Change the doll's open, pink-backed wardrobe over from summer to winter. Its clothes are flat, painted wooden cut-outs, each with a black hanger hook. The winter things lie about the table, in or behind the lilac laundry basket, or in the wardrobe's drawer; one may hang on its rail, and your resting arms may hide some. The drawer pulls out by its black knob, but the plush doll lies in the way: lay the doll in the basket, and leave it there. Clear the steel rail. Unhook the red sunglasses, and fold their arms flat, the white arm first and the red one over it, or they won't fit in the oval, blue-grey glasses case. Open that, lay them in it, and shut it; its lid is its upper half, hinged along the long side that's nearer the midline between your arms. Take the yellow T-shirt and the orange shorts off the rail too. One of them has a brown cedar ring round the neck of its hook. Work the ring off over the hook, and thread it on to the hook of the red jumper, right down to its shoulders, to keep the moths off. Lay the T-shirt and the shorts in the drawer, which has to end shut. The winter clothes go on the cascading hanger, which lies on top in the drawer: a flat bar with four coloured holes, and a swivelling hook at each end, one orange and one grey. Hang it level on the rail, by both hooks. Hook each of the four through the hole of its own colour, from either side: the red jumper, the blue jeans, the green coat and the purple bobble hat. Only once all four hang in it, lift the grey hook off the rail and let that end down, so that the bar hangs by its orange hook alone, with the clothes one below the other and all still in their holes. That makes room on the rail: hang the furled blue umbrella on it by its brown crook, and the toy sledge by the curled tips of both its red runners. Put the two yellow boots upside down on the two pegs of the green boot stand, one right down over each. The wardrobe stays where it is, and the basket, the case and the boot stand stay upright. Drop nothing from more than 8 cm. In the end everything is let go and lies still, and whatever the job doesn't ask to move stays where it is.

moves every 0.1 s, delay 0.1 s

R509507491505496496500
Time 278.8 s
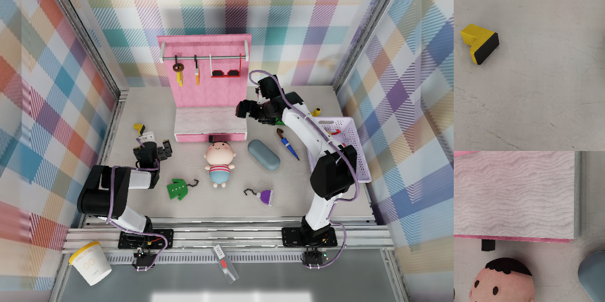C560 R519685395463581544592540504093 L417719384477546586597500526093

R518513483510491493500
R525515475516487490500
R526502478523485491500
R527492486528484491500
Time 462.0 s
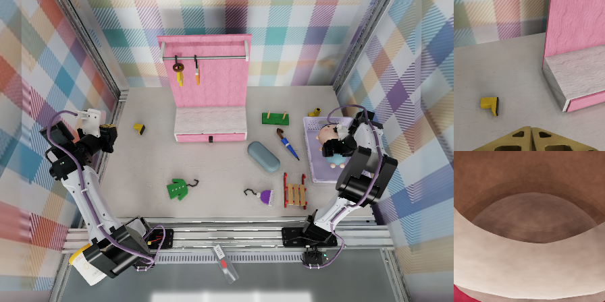C560 R610718368501598517600500497076 L404659365523543587597500475000

R503515506503500499490
R502514506
R502513505
R501515503
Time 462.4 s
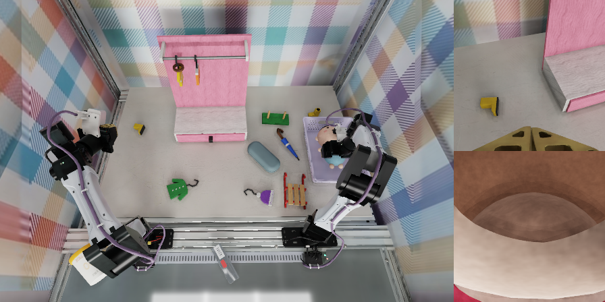C560 R611721369501598519600499497076 L404659365523543587597500475000

R500517502
R500517502
R501514503
R501511503
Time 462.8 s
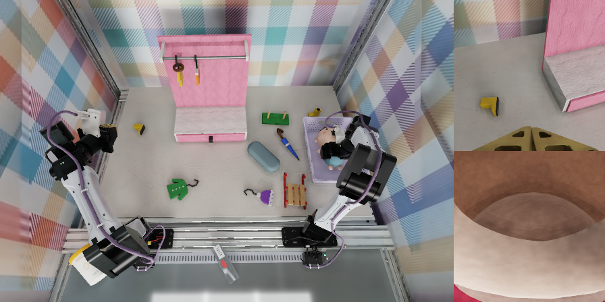C560 R610724369501598518600499497076 L404659365523543587597500475000

R501508503
R500507502
R500508501
R500508500
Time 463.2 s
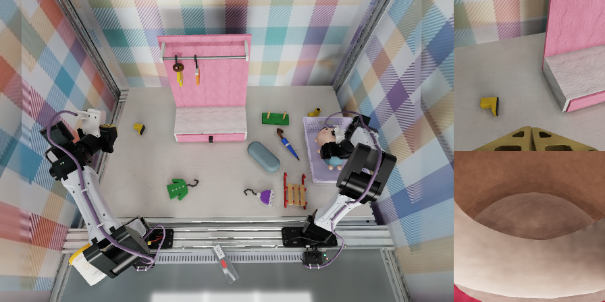C560 R611724369502598519600499497076 L404659365523543587597500475000

R499508500
R499508500
R500507501
R500507501
R500507501
R500507501
R500507501
R500507501
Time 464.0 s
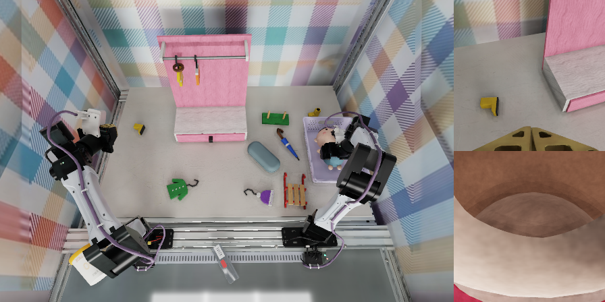C560 R611725369502598519600499497076 L404659365523543587597500475000

R500506501
R500504501
hold
hold
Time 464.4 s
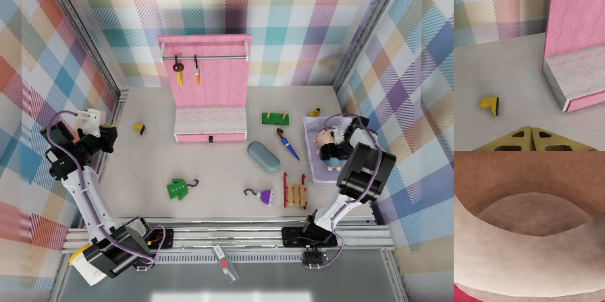C560 R611726369501598520600499497076 L404659365523543587597500475000

hold
hold
hold
R500500499500500500518 L512508503498499500540
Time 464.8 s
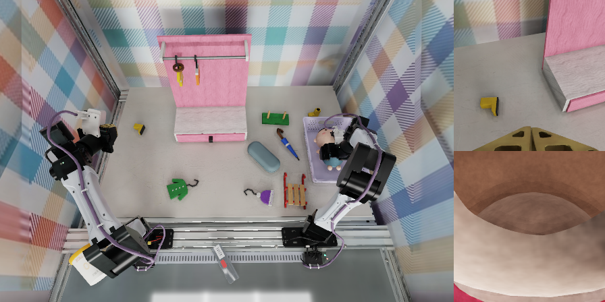C560 R611726370502598520600499497076 L404659365523543587597500475000

R500500499500500500518 L524516506496498500540
R500499499500500500516 L533523508494497500529
L532524508494493500506
L526522510494490501500
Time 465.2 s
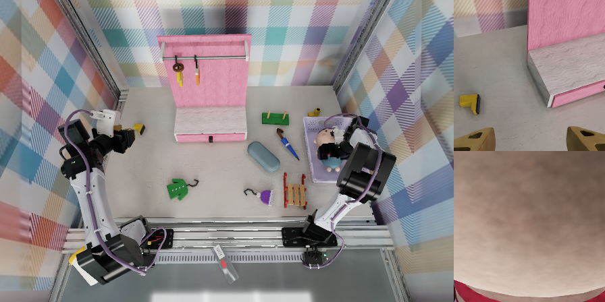C560 R611726370501598521600499497092 L416665366527549583595498470043

L522522512494488501500
L508513510497488501500
L508513510497487501500
L512516512497488501500
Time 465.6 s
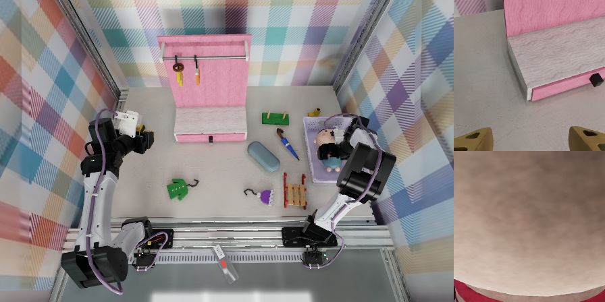C560 R611726370501598521600499497092 L425671368525555580596497472044

L524522513496490500500
L513518511497490500500
R499497498500500499500 L510518513496488500500
R499494498 L514517514497488500500
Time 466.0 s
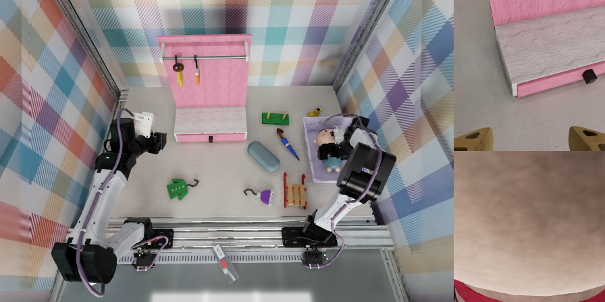C560 R611726370501598520600499497092 L435678370522560577597496476044

R500491497502500498500 L524521516496490500500
R500490498 L516516512498491500500
R500480497505500497500 L513516513498489500500
R501470497509501495500 L516516513498489500500
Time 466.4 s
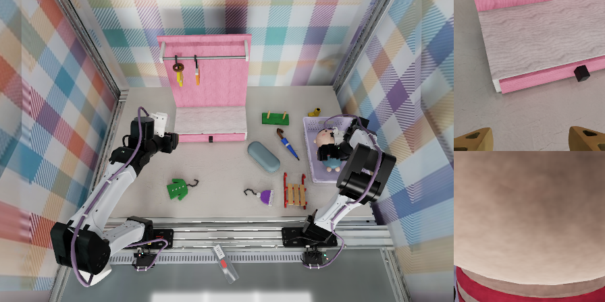C560 R610726369501598521600499497092 L444683372521565573597495477044

R502462495511501494500 L525521515496490500500
R502469497509501495500 L517514513498491500500
R502466497510501494500 L515509515499490500500
R500464494511501494500 L518504517501490499500
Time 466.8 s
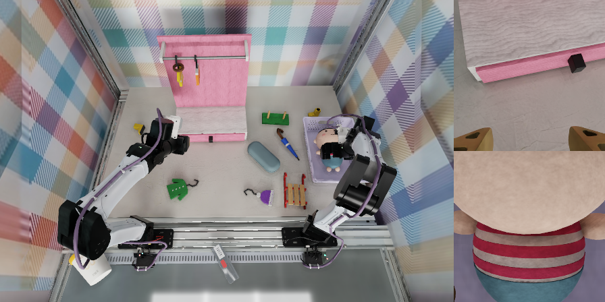C560 R611717368507595530600494496092 L452693373517572568598494481044

R500456492513501492500 L526506520500491499500
R501460495512501493500 L523503517501492499500
R501475498507500496500 L522504517501491498500
R500492498 L524505518501491498500
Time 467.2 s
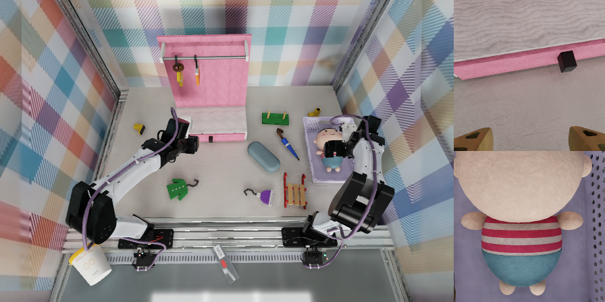C560 R611704366514590542599488494092 L461699375514576564599494485044

R499499498 L531510520499491499500
R499499499 L522506517501492499500
L521507516500492499500
L521507516500492499500
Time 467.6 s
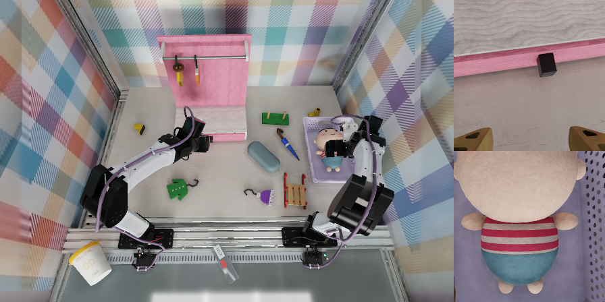C560 R611704366514590542599488494092 L469704378513579560599493487044

L527510518499492500500
L522511514498493501500
L511512513498493502500
L501512512499493503500
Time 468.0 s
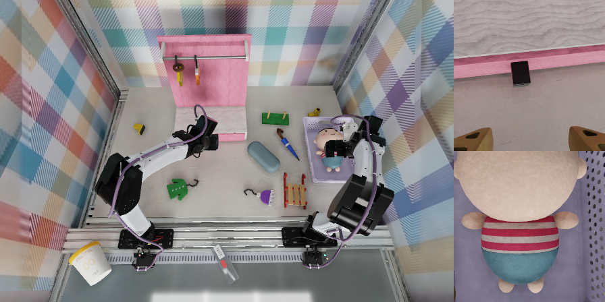C560 R611704366514590542599488494092 L479708382513581558599491490044

L497513512499493504500
L496513511499494504500
R500498501 L496509511499494504500
R500498501 L496506511500495504500
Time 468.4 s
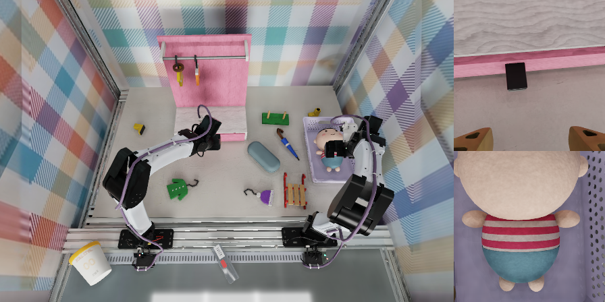C560 R611704365513590541599488494092 L480713383511582556599492493044

R500498501 L497506510500495504500
R500498501 L496508509500495504500
R500498501 L495510508499495505500
R500498501 L494507507500495504500
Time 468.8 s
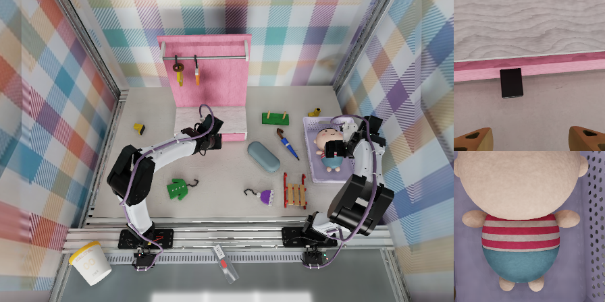C560 R611704365513590541599488494092 L481715385510583555600493493044

R500498501 L494503507500495504500
R500498501 L493501505501496503500
L493501505501496504500
R500498501 L493502504500496504500
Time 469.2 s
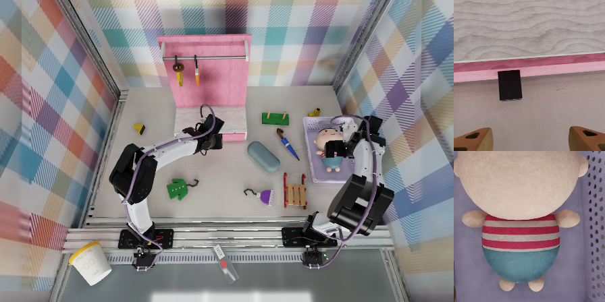C560 R611704365513590541599488494092 L481715385510583555600493494044

R500498501 L493502505501496504500
L493502505500496504500
L493502504500496504500
L493502504501496504500
L492503504500496504500
L492503504500496504500
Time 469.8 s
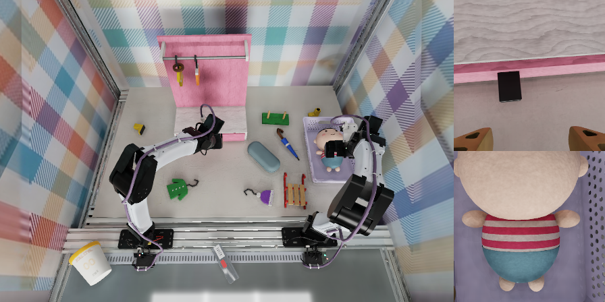C560 R611704365513590541599488494092 L481715386510583555600493494044

L492503504500496504500
L493503504500496504500
L492503504500496504500
L493502503500496503500
L493502502500497503500
L494501503500497503500
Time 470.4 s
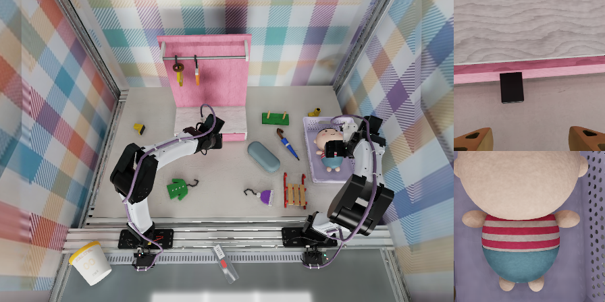C560 R611704366514590541599488494092 L481715386508583555600494495044

L494501503500497503500
L494501503500497503500
L494502503500497503500
L494502502500497503500
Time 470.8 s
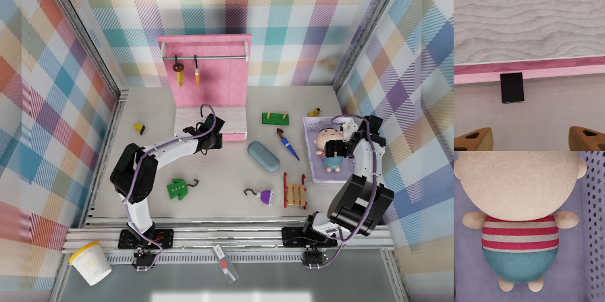C560 R611704366514590542599488494093 L481715386508583555600494495044

L494502502500497503500
L494502502500497503500
L494502502500497502500
L494502502500497502500
L495502502500498502500
L495502502500498502500
L495513508498497503500
L495521512497497503500
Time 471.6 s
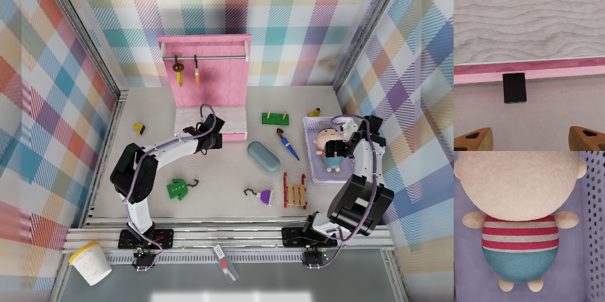C560 R611704366514590542599488494093 L481716386507583555600494496044

L494527514496497504500
L494520511497497503500
L497512511498498501500
L499508512
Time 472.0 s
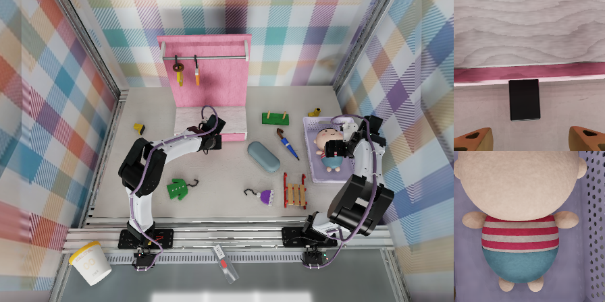C560 R611704366514590542599488494093 L479724389503586551600498498044

L499508511499498500500
L498510508
L499509507
L499508507499499501500
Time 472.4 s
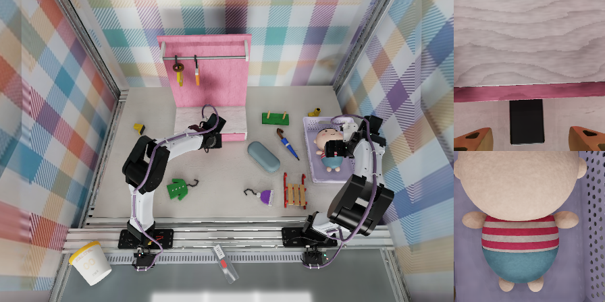C560 R611704366514590542599488494093 L479726391501587550600499499044

L500508509
L500509509
L498509507499499501500
L498506506
